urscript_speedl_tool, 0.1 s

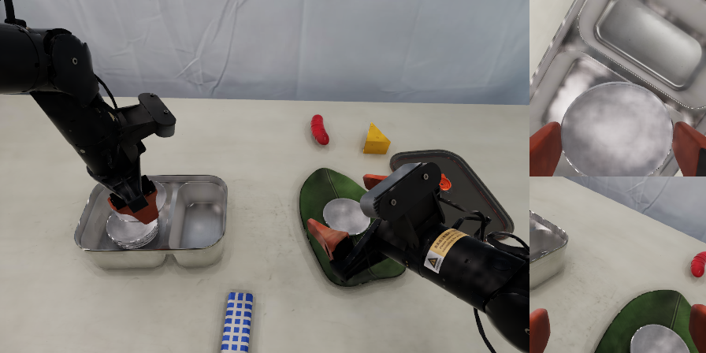R 112 351 303, -52 35 78, 78 -17 60, 96. L -174 383 345, 14 98 11, 56 1 -83, 77. Camera 485, 1 70 71, 100 -2 0

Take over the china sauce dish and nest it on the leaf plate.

speedl(in_tool([0.086, -0.112, 0.032, 0.29, 0.32, -0.52]), a=5) # right
rq_move(9) # right
speedl(in_tool([0.156, 0.145, -0.024, 0.08, 0.41, 0.21]), a=5) # left
rq_move(89) # left
